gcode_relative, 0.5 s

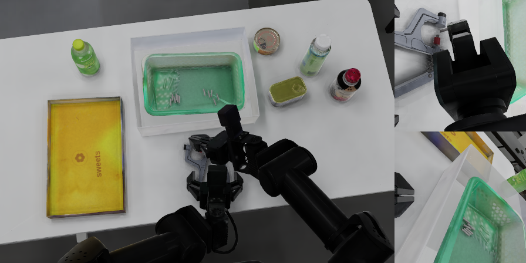R 492 5 39, 38 72 -58, 61 -67 -43, 3. L 409 -42 13, 76 -7 -64, -9 -100 0, 106. Camera 144 24 1368, 27 -2 -96, -7 -100 0

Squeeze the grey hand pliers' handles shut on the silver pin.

T1 G91 G1 X0.0 Y-0.1 Z-3.2 A0.1 B0.0 C-0.1 S0.0
T2 G91 G1 X-0.8 Y0.6 Z-2.0 A0.0 B0.0 C0.0 S106.6
